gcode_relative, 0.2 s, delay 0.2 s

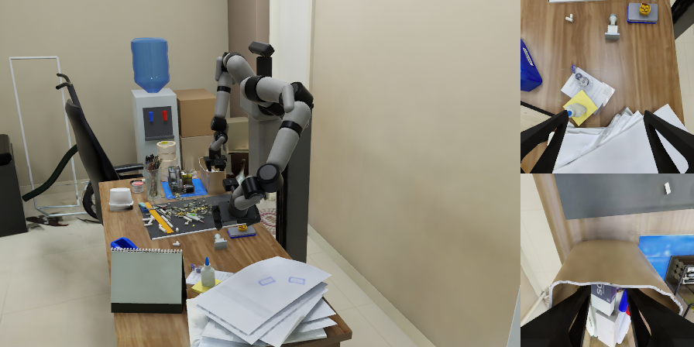R 156 -326 73, 0 0 -100, 100 -5 0, 42. L 292 461 207, 1 -57 -82, -100 0 -1, 89. Base. Camera 635 1715 847, -30 -89 -34, -95 32 0

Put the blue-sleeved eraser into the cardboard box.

T1 G91 G1 X-2.2 Y1.9 Z31.8 A0.2 B0.4 C0.2 S43.0
T2 G91 G1 X0.0 Y0.0 Z0.0 A0.0 B0.0 C0.0 S90.0
